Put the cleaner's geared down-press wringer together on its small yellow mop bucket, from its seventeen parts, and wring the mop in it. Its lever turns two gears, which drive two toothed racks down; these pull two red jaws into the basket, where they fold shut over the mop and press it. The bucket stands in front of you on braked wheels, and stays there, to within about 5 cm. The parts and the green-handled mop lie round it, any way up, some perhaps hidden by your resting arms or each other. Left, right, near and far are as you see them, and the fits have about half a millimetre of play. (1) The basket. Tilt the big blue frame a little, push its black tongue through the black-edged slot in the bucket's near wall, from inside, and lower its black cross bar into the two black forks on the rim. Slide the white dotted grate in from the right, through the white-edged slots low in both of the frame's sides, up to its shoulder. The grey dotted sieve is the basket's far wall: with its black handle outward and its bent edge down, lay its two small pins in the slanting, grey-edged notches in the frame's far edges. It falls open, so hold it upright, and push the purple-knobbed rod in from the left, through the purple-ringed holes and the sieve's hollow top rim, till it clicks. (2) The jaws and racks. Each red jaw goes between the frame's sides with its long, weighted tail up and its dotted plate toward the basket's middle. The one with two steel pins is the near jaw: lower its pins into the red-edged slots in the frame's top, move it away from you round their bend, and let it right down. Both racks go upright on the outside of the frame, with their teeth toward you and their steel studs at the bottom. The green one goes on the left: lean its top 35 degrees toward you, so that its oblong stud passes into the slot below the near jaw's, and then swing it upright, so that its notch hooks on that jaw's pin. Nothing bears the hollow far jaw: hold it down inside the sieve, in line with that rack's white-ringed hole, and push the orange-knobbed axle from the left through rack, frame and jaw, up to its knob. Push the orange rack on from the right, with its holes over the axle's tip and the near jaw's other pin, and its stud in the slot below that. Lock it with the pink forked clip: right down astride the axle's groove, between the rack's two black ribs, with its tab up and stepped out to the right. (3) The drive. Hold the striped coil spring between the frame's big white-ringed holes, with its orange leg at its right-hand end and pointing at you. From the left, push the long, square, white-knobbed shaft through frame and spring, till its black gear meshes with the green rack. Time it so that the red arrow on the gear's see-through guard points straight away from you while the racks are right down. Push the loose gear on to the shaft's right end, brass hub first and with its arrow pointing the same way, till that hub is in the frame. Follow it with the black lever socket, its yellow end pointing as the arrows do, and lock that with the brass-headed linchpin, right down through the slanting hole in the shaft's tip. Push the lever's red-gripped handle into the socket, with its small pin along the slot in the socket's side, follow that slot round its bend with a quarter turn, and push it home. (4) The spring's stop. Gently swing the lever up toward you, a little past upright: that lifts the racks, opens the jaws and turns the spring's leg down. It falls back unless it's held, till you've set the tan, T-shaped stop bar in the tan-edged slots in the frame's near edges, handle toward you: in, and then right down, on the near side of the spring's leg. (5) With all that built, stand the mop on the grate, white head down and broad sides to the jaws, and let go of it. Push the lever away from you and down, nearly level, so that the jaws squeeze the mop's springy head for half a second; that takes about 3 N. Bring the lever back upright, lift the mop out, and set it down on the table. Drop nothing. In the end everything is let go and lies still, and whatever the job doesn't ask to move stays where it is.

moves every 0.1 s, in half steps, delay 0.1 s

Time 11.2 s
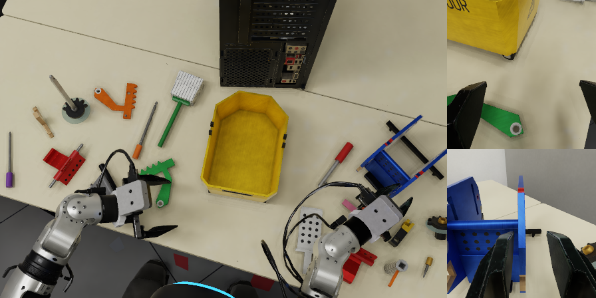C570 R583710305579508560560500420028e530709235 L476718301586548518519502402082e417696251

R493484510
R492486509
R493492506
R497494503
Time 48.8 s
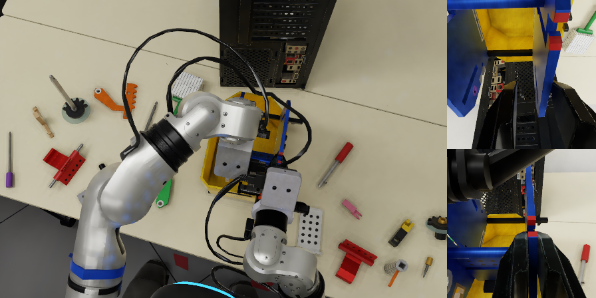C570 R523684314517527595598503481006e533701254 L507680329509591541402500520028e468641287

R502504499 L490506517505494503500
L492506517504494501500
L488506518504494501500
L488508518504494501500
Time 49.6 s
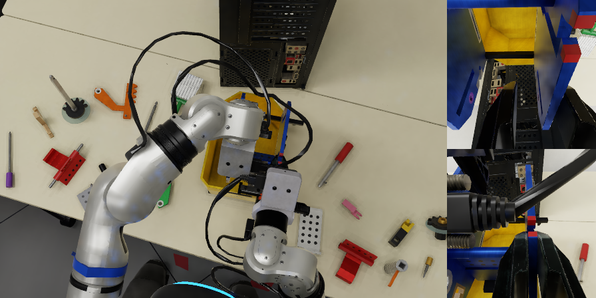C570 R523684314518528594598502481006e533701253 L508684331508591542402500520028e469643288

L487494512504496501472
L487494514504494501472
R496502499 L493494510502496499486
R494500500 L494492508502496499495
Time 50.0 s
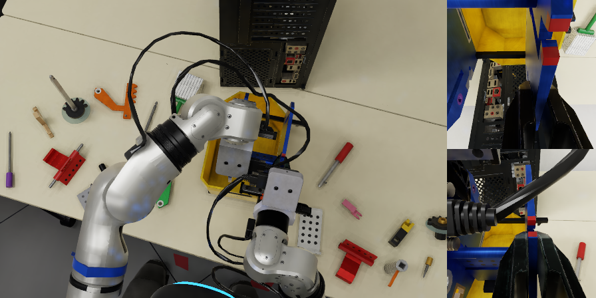C570 R524685313519528594598502479006e533701253 L507685331507590542402498519006e469643288

R494500500 L496492507502496499495
R494500500 L496492507504496499495
R496500499 L496492507
R496500499 L497494505
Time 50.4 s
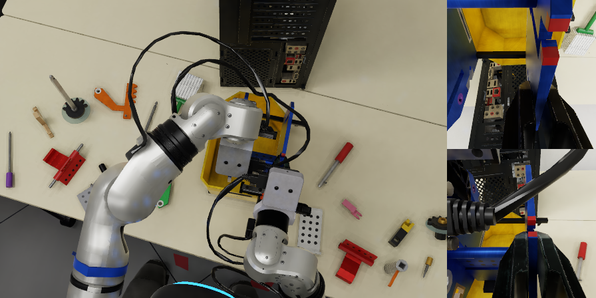C570 R524685314519528594598503479006e533701253 L507685331506590542402498519006e469643288

L497494505
L499494504
L499494504
L499494504
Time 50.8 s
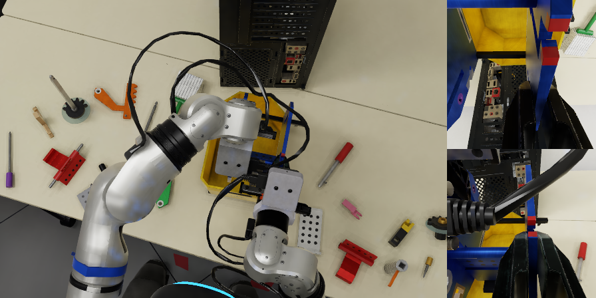C570 R524685314519528594598503480006e533701253 L507685331506590542402498519006e468643288

L499494504
L499494504
L499494504
L499494504
L499494504
L499494504
L499494504
R498500501499498498514 L499494504
R498500501499498498514 L499494504
R500502500498502501510 L501494504
R508508498496506499500 L502496499
R508508500496504499500
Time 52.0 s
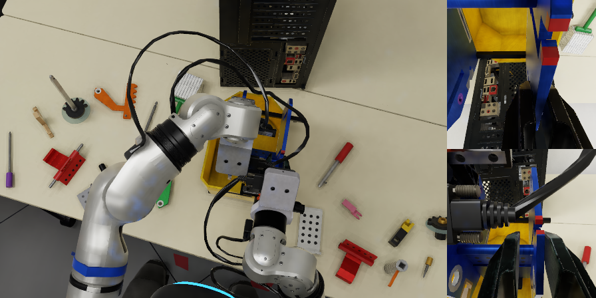C570 R522683314516526595598502482018e533701254 L506684332506590544402498517006e468643288

R508508500
R504496491
R501484481
R497474476
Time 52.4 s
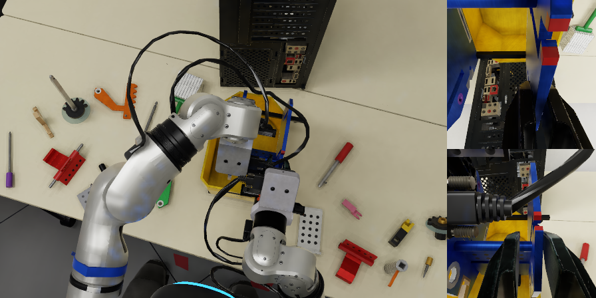C570 R523684313517528594598502482018e536697254 L506684332506590544402498518006e469643288

R490472474e677294502
R479482471494500510500e627262508
R486510466485506521500
R505516474489504520500 L499508498
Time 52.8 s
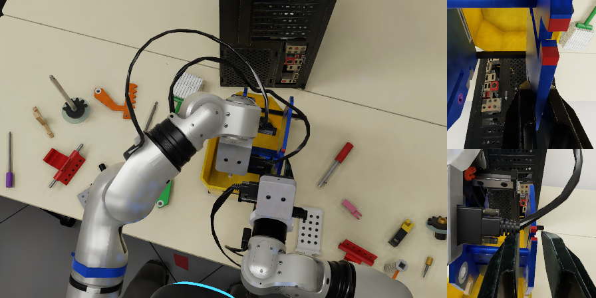C570 R521675309518522596598496483018e556671255 L506683333507589545402498518006e469643288

R522516483491504511500 L499508496
R532506489495504505500 L498504499
R518492497
R514490498 L497496505
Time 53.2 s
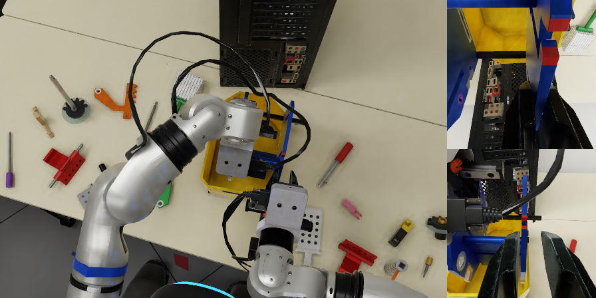C570 R524678305517530594598501482018e560660251 L507684332506590544402497519006e469643288

R515486500505502503500 L497496503
R520484498507502502500e509482474
R519484501507502502500e507480475
R518488499
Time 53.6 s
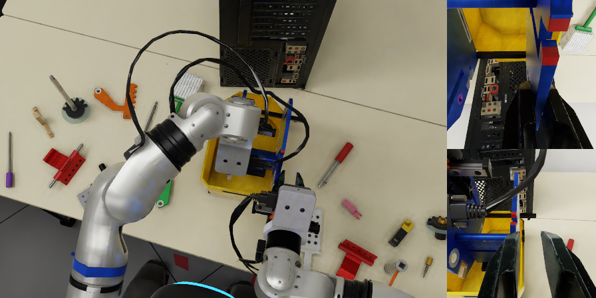C570 R527677305517529594598501482018e561658247 L506684332506590544402498518006e468643288

R515492500
R511490501
R507490502
R505492503
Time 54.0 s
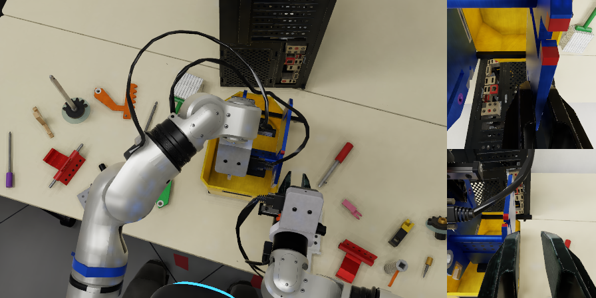C570 R529677304517529594598502482018e562656244 L506684332506590544402498518006e468643288

R505492503
R505490505
R505490505
R505490503
R503492503
R502494501
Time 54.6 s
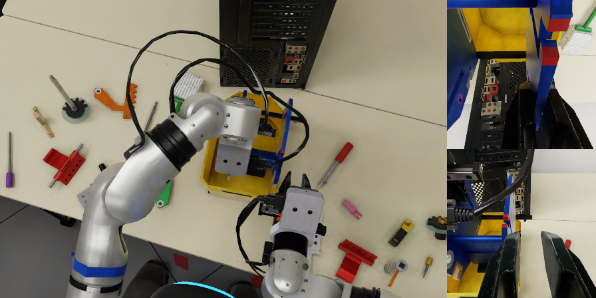C570 R529677304517529594598502482018e562656244 L506684332506590544402498518006e468643288

R502496501
hold
hold
hold
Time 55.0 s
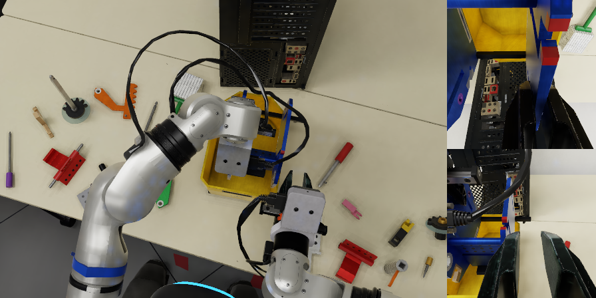C570 R529676304517528594598502481018e562656243 L506684332506590544402498518006e468643288

hold
R513502502503492495500 L492504500498500499495
R525506507506484492500 L481506499
R529512515510476485500 L475508499
R514518521513468482500 L476510496496502501495
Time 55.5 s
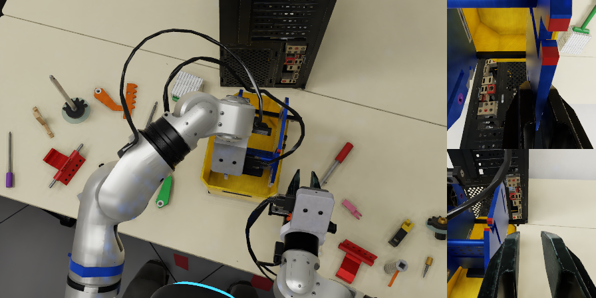C570 R533676305513525596599500486018e564655238 L504684332507590543401499517006e466642288

R510520522517462479500 L484508494
R510518522519462478500 L491506490
R513520515519462478500 L494508485
R509522508519462478500 L498506484
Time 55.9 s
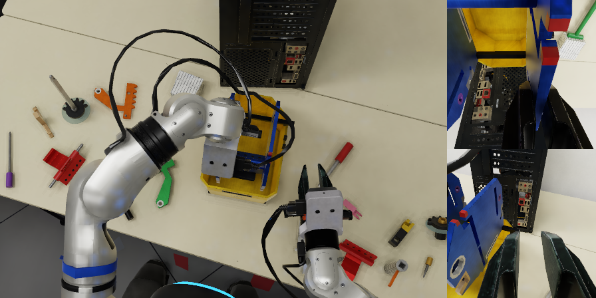C570 R535680309495515599599489507018e565656231 L501685331507591541402500517006e462641289

R507526496518462476500 L496506487
R504528486518462476500 L498506486
R501532473516462477500 L496504487
R498536465517462479500 L498504484
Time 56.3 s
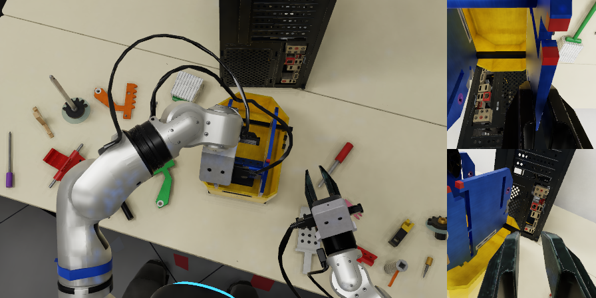C570 R537685308474507596592473527018e565659229 L500685328507591541402499518006e459640288

R490540459515462479500 L499504490
R490542457515462479500 L500504494
R486544456514462477500
R486546458512464476500
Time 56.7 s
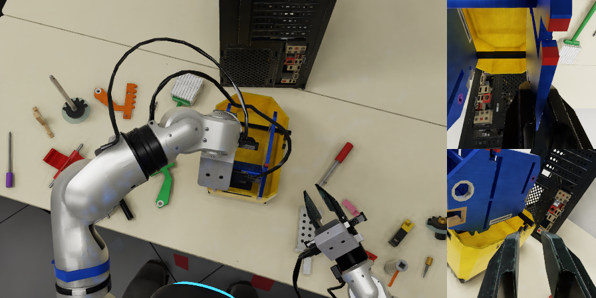C570 R536693302453504588579457544018e565663229 L500686327506591542402499518006e457639288

R482548459509464474500
R481550462507466473500
R476550465504466472500
R474548468504468472500
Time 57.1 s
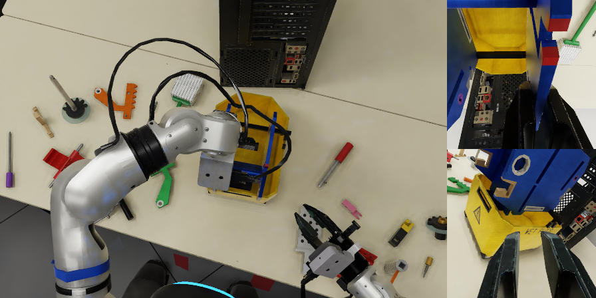C570 R532702295435508575559443557018e565668231 L500686327506591542402499518006e457639288

R473548470503468472500
R471550473503468472500
R473546477503470472500e497522505
R476538480502474477500e497518503
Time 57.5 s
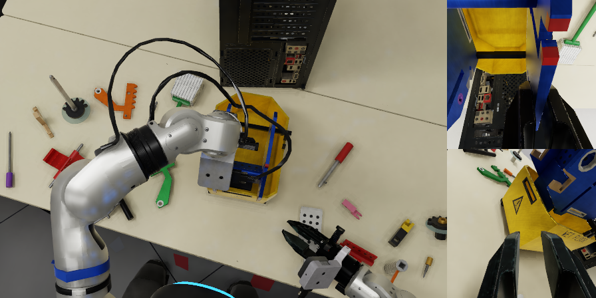C570 R526711289423520560534433566018e565671233 L500686327507591542402499518006e457639288

R482530487503482480500
R490516494503490489500
R491512496502492493500
R489512497500492494500
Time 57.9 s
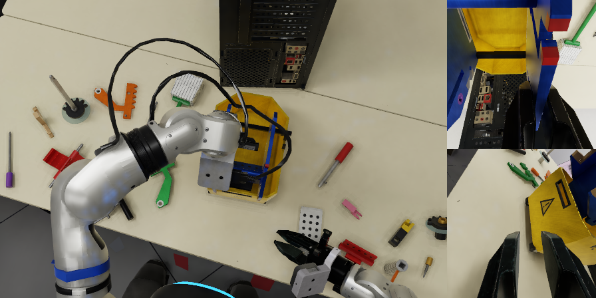C570 R523716286419529550517429569018e564673233 L500686327507591542402499518006e457639288

R489512497500492494500
R491510496500494494500
R491510496501494496500
R489508497501494496500
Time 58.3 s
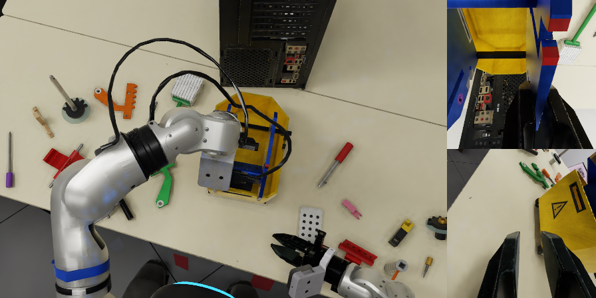C570 R522719284418533546510428569018e564674234 L500686327507591542402499518006e457639288

R489508497501494496500
R494504500
R494498502
R495496504
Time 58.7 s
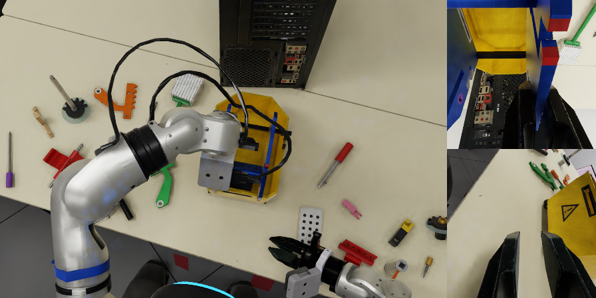C570 R521721283417536543504428569018e564674234 L500686327507591542402499518006e457640288

R495494504
R495494504
R495494504
R499496504
R499496504
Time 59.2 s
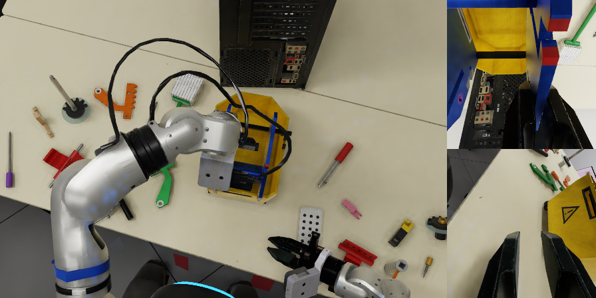C570 R520721283417536542504428569018e564674234 L500686327507591542402499518006e457640288

R499496502
hold
hold
hold
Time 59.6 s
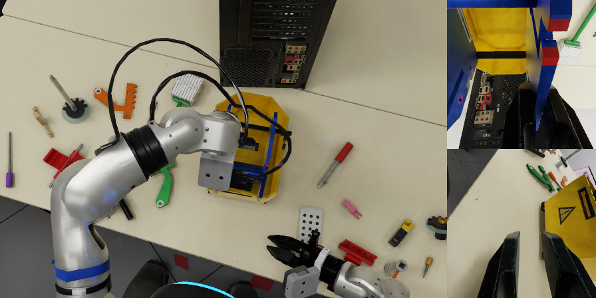C570 R520720284417535543506428569018e564674234 L500686327507591542402499518006e457639288

hold
L499500498
L499502496
L498502494499500498495
L496502493
L498500494
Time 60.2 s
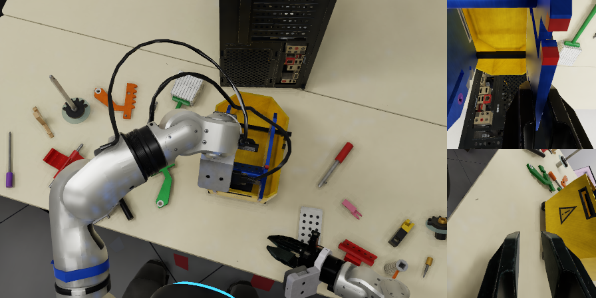C570 R520720284417535543506428569018e564674234 L500686326507591541402500517006e457639288

L499500496
hold
hold
hold
